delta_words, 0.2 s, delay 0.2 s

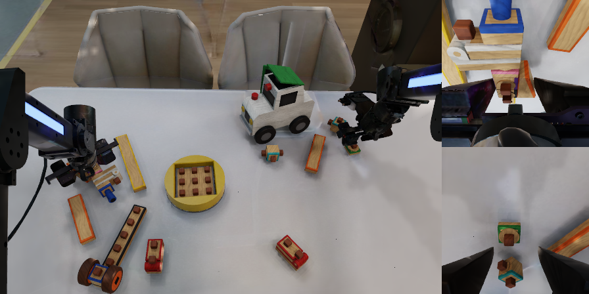R 354 656 573, -9 96 27, -96 -1 -28, 54. L -337 663 490, -31 86 40, -78 1 -62, 57. Camera 702, 0 76 64, 100 0 0

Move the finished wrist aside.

R right 12 down 3 near 5 tipnear 1 cw 1 tipright 2 open 1 L close 40
